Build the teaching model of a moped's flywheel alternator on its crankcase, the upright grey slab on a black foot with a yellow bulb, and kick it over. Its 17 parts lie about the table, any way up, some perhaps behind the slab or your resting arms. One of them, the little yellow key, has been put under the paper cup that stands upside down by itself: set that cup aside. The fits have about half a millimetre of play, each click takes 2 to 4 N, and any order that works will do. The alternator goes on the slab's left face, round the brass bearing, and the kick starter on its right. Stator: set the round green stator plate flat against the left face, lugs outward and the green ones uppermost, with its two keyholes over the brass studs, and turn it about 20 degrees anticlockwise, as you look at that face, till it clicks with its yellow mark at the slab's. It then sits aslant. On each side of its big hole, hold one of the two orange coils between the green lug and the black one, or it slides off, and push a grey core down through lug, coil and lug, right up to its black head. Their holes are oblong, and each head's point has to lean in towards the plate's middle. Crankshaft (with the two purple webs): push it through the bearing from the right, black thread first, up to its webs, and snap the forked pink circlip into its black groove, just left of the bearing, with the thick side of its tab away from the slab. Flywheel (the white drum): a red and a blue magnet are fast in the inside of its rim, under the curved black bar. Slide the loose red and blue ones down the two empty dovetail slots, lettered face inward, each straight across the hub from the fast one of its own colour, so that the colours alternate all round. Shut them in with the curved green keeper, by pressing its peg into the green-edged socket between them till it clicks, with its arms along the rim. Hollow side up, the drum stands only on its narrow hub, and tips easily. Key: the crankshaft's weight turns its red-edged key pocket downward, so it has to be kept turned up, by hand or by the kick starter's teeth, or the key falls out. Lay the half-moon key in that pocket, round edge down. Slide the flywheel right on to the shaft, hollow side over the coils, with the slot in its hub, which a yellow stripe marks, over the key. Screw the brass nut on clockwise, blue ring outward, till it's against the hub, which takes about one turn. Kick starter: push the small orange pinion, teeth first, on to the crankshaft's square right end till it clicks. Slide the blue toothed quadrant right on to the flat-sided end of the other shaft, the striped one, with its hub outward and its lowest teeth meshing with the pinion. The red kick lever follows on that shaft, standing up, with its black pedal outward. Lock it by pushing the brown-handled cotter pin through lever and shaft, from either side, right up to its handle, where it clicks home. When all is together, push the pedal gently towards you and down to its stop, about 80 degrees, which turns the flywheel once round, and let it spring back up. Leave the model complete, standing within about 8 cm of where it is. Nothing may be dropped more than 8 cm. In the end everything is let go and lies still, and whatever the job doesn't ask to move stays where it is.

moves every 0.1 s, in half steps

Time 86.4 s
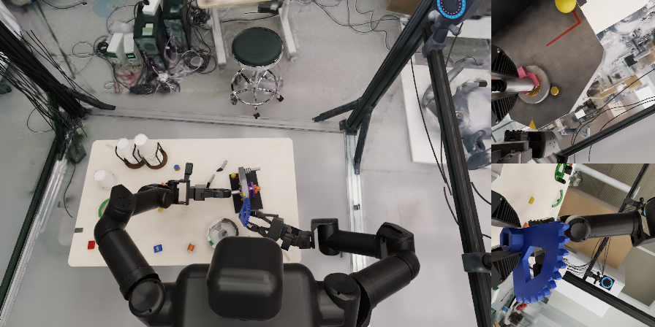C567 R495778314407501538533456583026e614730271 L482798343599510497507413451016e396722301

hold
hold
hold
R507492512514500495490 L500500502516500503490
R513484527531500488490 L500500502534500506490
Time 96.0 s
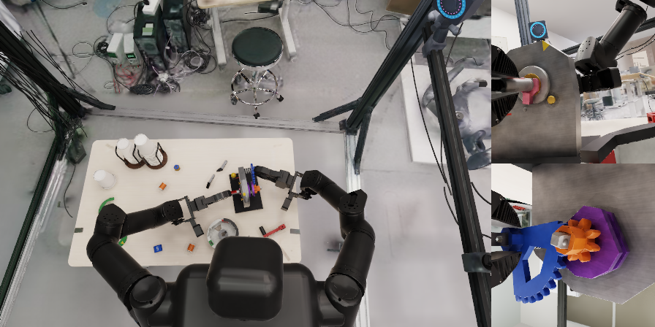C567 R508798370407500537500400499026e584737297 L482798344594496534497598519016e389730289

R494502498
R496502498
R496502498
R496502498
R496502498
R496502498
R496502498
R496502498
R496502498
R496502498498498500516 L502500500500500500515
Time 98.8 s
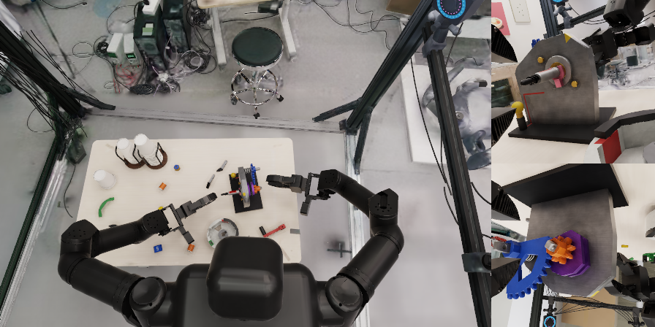C567 R522798356407528523471404501041e603722292 L465797341583522552471596506049e373718274

R522496459498482468500 L465506486486476529500
R520498461498484466500 L459508484486476527500
R518502459498484466500 L457510484486476527500
R512504459498482468500 L451514483484476529500
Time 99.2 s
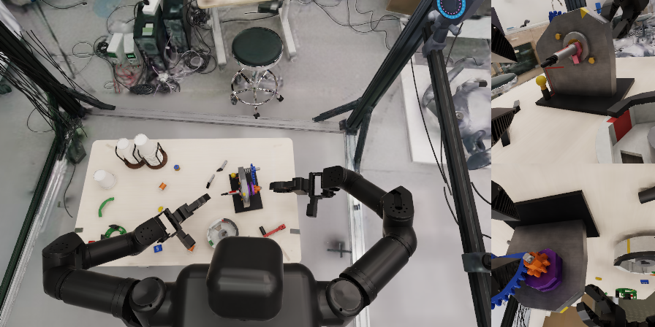C567 R525799347415551511448414499041e608714291 L456799339566542563452587491049e368712264

R510508460498482468500 L449516483484476529500
R508510460498482466500 L445518485486476529500
R506510458498484466500 L443520483486476527500
R500510458498484468500 L439522483486476527500
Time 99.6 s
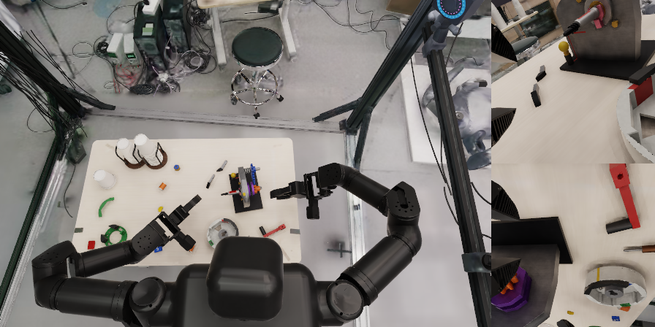C567 R527802339430571500429430493041e609708292 L444801338543559568439575474049e366709258

R498512458498482468500 L439524481484474529500
R494514460498482468500 L439526479484474529500
R490514459498482468500 L441526479486476527500
R486516457496482468500 L441528479486476529500
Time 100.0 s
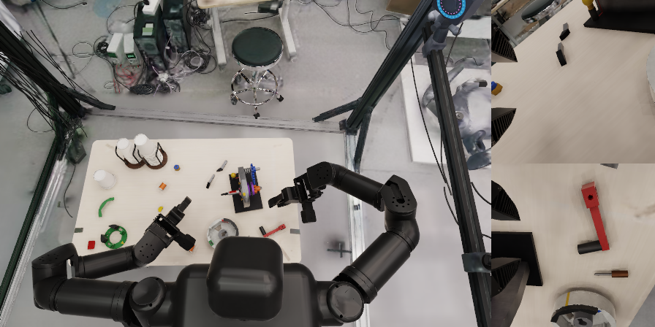C567 R526805330450586490415449484041e605705296 L431804336516571568431558456049e366709258

R484516459496482468500 L443528479484476529500
R482518459498482466500 L447528479484476527500
R480518461498484466500 L447528481486476529500
R476518461498484468500 L449530481484476529500
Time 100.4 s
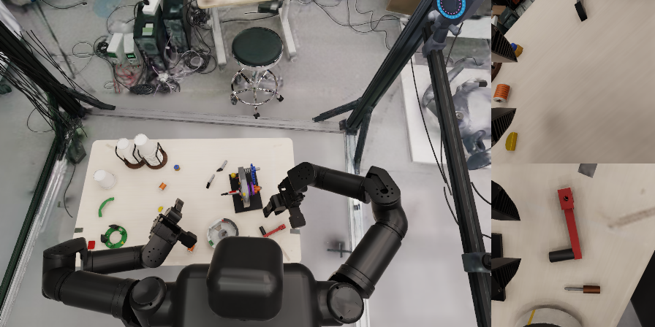C567 R523809321474595484408471474041e596704304 L420808334489578562431539439049e369714264

R476518463498482468500 L451530481484476529500
R472518462496482466500 L457526486486476529500
R472516468498484470500 L465526486489478525500e535528562
R481512483499490480500 L477520489491486518500e526518545
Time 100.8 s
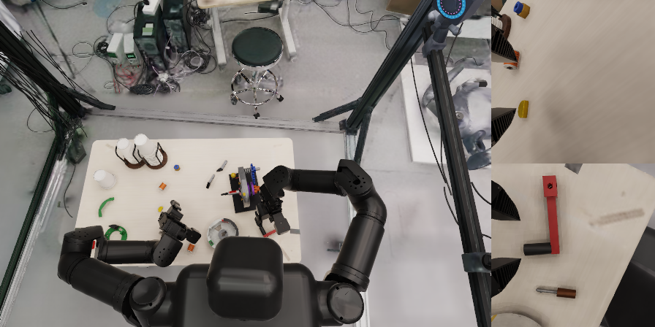C567 R517812314498598479408490463041e582704312 L412812332466578552437522426049e374719275

R487510487499494484500 L480514493493490516500
R487510489499494484500 L482512491493488516500
R485508489499494486500 L488512491493490514500
R488508491501496488500 L488512491493492512500
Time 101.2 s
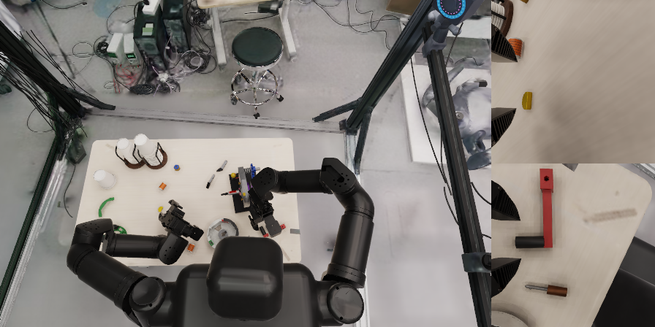C567 R515813311509597479409499459041e573705315 L410813332455576547441514420049e378722281

R490508493501496490500 L486512491495492510500
R492506494500498492500 L490510491496494508500
R498504500 L489514489493490516500
L487514489491484522500
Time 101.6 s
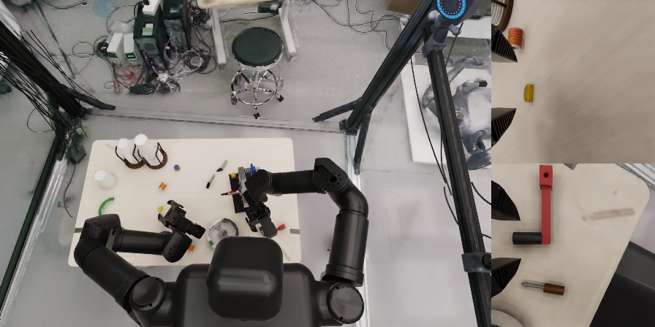C567 R514814310513597479410503457041e569706316 L408814332446573541446507416049e382724285

Re508514496 L488516493491484520500
Re508514496 L490510493493492512500
L494506494
L494504492
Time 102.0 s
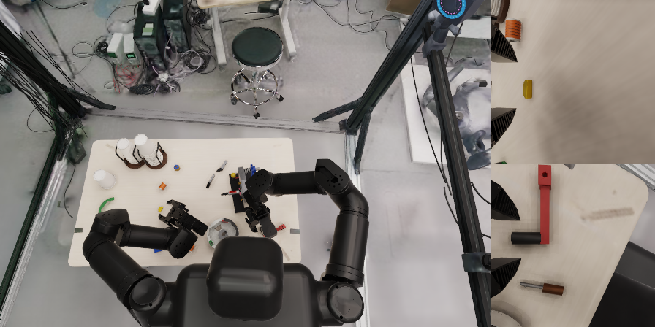C567 R514814310514597479410504457041e570707315 L408816332439571536450501413049e386727289

L494504492
L494504492
L494504492
L496504496
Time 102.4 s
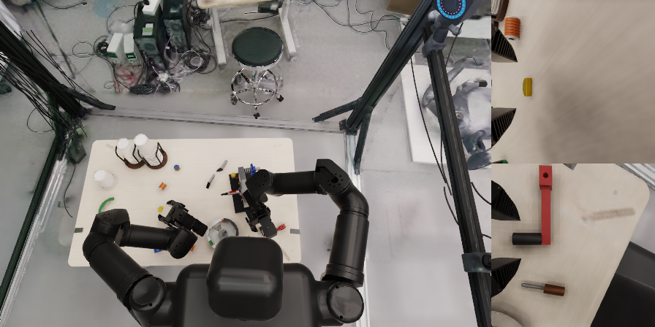C567 R514814310514597479409504458041e570707315 L407816331439571535450500413049e386727289

L498502498
hold
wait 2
R500506498 L496506500
R502512498 L492510502
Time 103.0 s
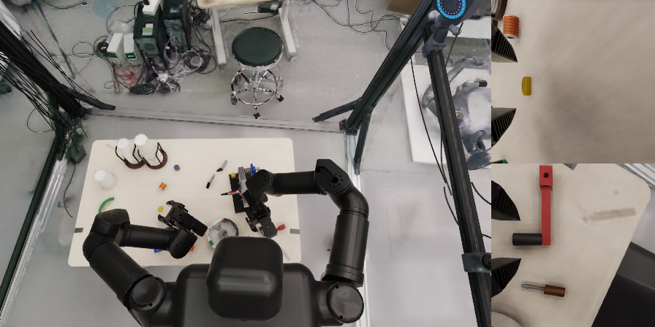C567 R514815310514597480409504458041e570708315 L407817331439571535450500413049e386727289

R502514496 L490512503
R502514494 L490510503500498498500
R502516494 L488510503
R502516494e502522494 L488510503
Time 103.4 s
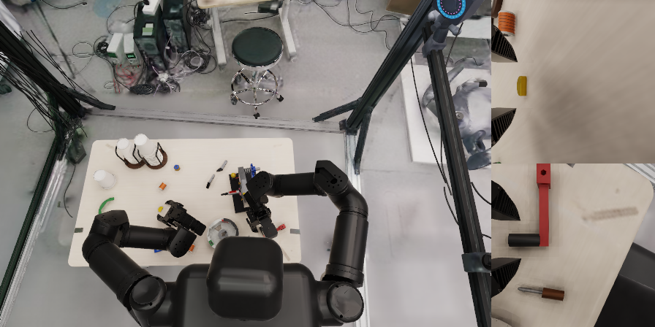C567 R514818310514597480409504458041e570710315 L405819332439572535451500413049e386727288

R500514494e504522494 L490510503
R500514492 L490510503
R500514494498498500500 L490510503
R502514494 L488512503
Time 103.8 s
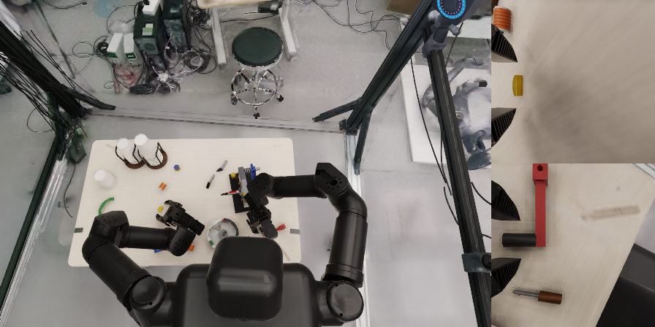C567 R515820309514597479409504458041e570713314 L403821333439572535451500413049e386728287

R502514494 L488512503
R502510494 L490508503
R500512494e504518494 L492506504
R500514494e504520492 L492508504
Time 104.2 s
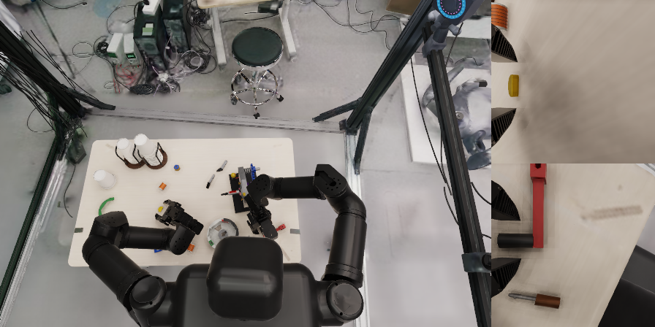C567 R515823308514597479410504457041e570715313 L402823334439572535451500413049e386728287

R500510494 L492506502
R500504498 L494506502
R498506498 L494506504
R498504498500500502460 L496504502500498500460
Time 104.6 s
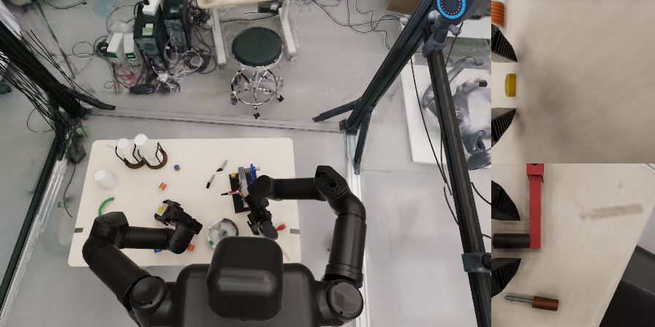C567 R516824308514597479410504457037e570716313 L401824334439571534451501413046e386729286

R498502498500500502460 L498500500500500500460
R500500500500500500469 L500500500500500500460
R500500500500500500485 L500500500500500500476
R500500500500500500485 L500498500500500500476
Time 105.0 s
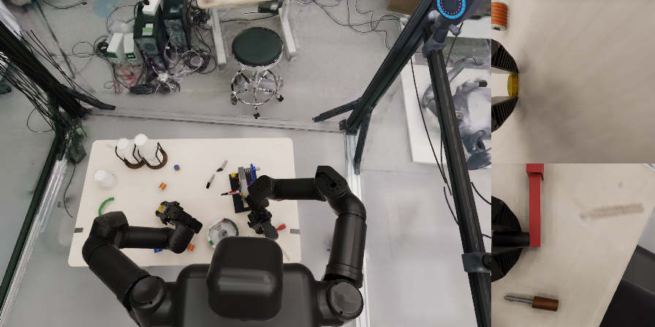C567 R516824308514597479410504457017e571717313 L401823334439571534452501412025e385728286

R500500500500500500484 L500498498500500500476
hold
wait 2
R500480500502502504490 L500486500500500496490
R500460502504506508490 L500474498501498490490
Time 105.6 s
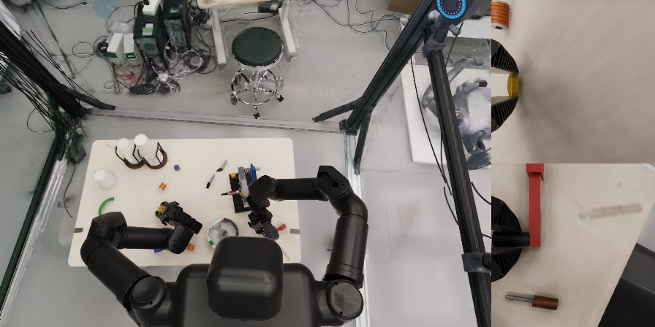C567 R516822308512597480409503459017e574715312 L401821334440573534452501412025e384727285

R498444508507514514490 L502474500501496478490
R495440510511518521490 L506480500502496470490
R499438512513520527490 L506484498504496464490
R499438516514522529490 L508486496504496462490
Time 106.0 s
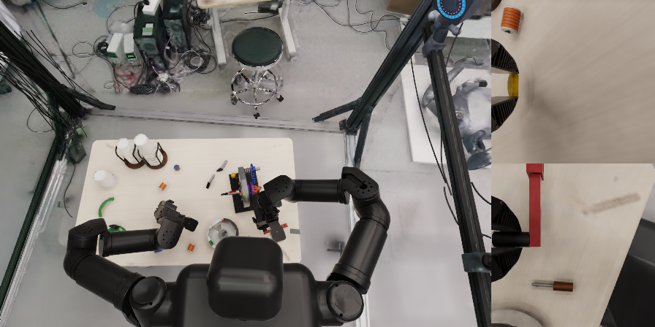C567 R516811311495599487405491472017e589710307 L401818333457584534456513411025e375720276

R503442524514524529490 L506488492502494462490
R501444526514522529490 L508488494502494462490
R504446532515522527490 L508488492502496462490
R504448536515522527490 L506488492504496462490
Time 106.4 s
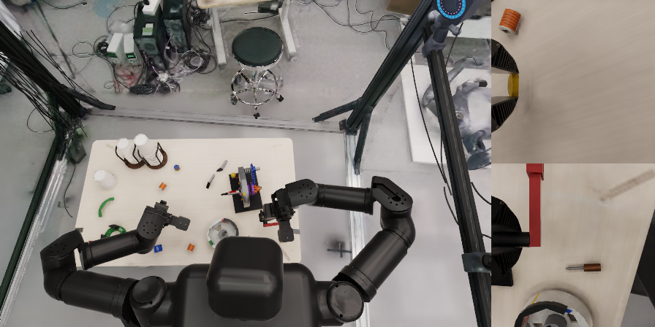C567 R517800317474597500404474486017e605706296 L403817331480592534464525410025e368712264

R506452542515524527490 L507490490504494462490
R508454544515524527490 L507490490502494464490
R509458547514522529490 L507490490502494464490
R509462549514522529490 L502490492504494464490
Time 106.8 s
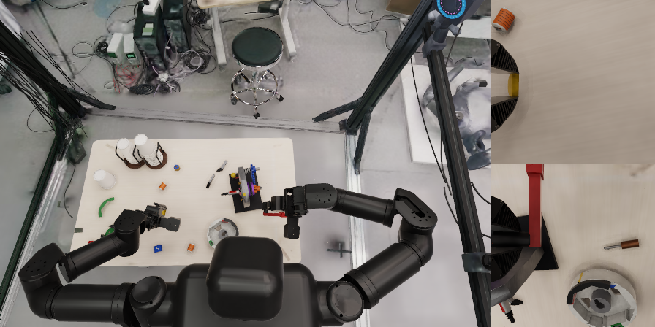C567 R518791327456589516410456498017e615704285 L406815328505594535476535409025e365704253

R511466553515524527490 L501494490504488466490
R511466553513524527490e524492461 L501496488502484468490
R513470553513524527490e520494467 L505496486500480470490
R513472555515524525490 L503498484500476472490
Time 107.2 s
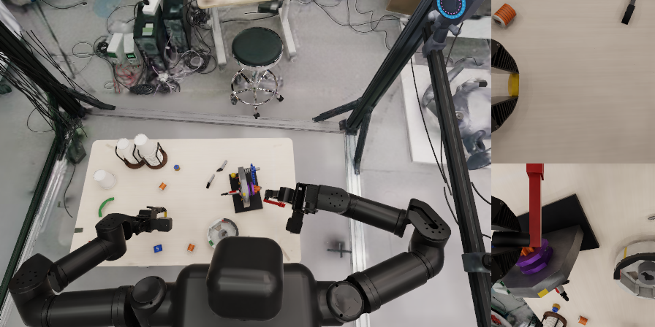C567 R521784340445576534421439508017e620703277 L408814326523590537496539408025e364701247

R513476553515522525490 L505498484499474474490
R511480551513522527490 L503500484497472476490
R515482555513524527490 L505502484497470478490
R515484553513524527490 L505502484497470478490
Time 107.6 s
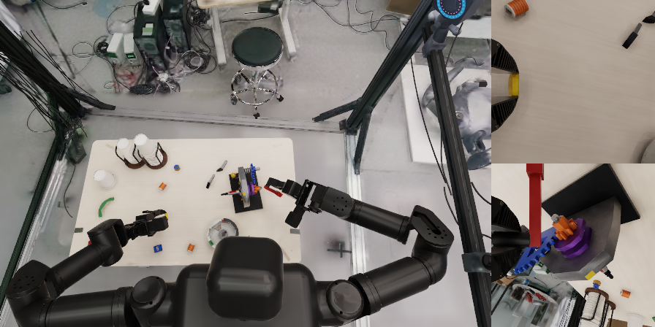C567 R523779351438560551436424512017e622705273 L409814323530586542523536410025e364699244

R513488551513524527490 L507502482495470478490
R513490549513524527490 L505504484495470478490
R509494547513522527490 L505506486497470478490
R508496544513522527490 L503506484497470478490
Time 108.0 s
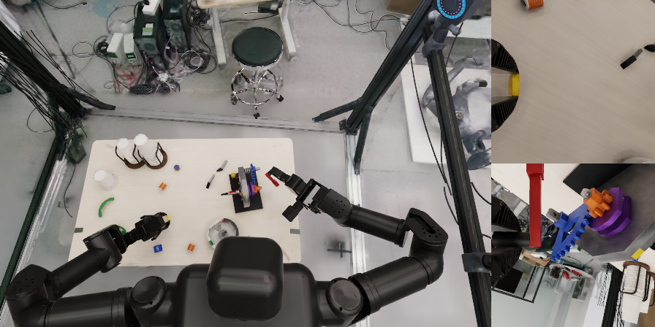C567 R526777362438541567455412513017e621710273 L411814321535581547547528417025e364699242

R508498540513524527490 L503508484495470478490
R508500534513524527490 L503508486495470478490
R504504530513522527490 L503510488497470478490
R504506528513522527490 L503510488495470478490
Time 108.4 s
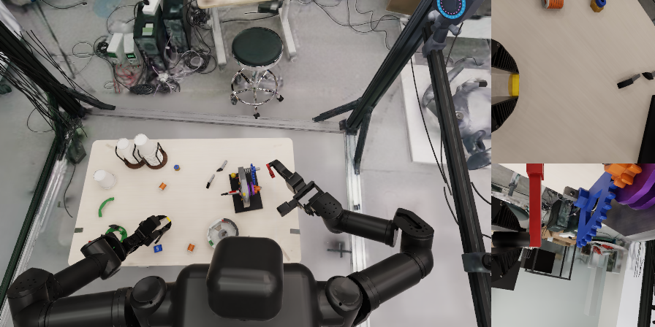C567 R528776370445522580476404510017e617717275 L412815319537576554569517429025e364700242

R503508522513522527490 L503512488495470478490
R503510518513522527490 L502512492497470478490
R497510512511522523490 L500518492495474480490
R494510508511520521490 L498520494495478484490
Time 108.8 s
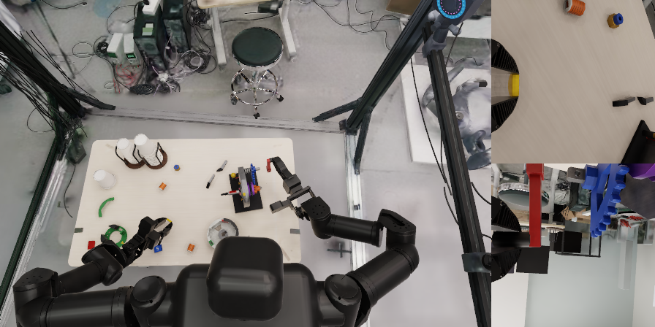C567 R528777373456505590494400503017e612726278 L413817318537572559583503444025e364702243

R492506502505510512490 L498512496498488492490
R492506500502504506490e489508509 L500512496
R490498501 L500514498500498498490
R480500499 L500516498
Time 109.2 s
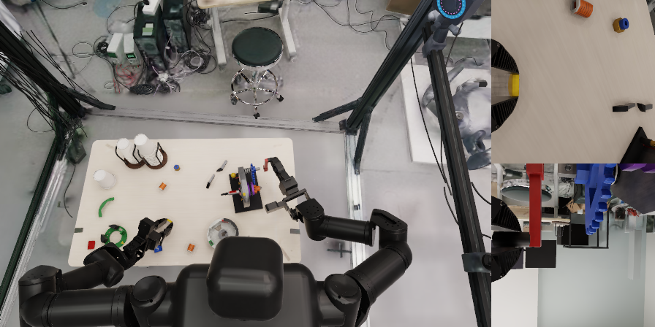C567 R527777373459501591499400501017e609729280 L413820317537571560585500447025e364704246

R482500497502502502490 L498518498498496500490
R486500497 L498512498
R492502498 L500504498
hold
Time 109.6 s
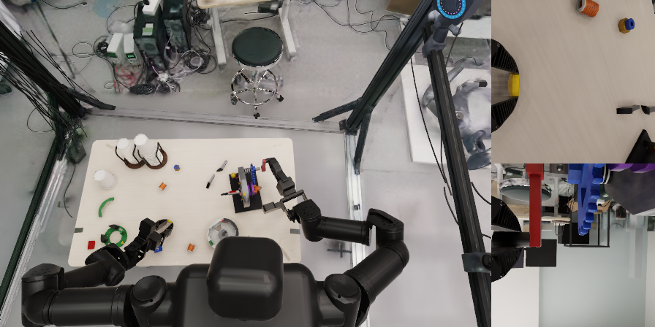C567 R525778373460500592499400500017e608731281 L413821317536571560586500449025e364705247

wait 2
L498504500
L498506500
L500508500
L500508500
